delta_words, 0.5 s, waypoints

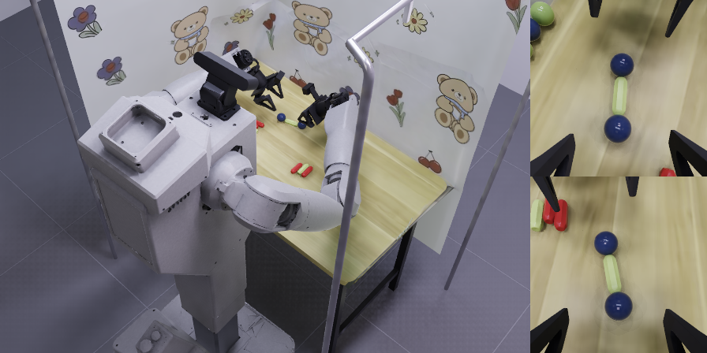R 153 1716 1725, -55 70 46, 65 0 76, 74. L 44 1714 1785, 62 73 -28, -39 -2 -92, 74. Base. Camera 1808, 0 77 64, 100 0 0

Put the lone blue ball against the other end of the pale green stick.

done
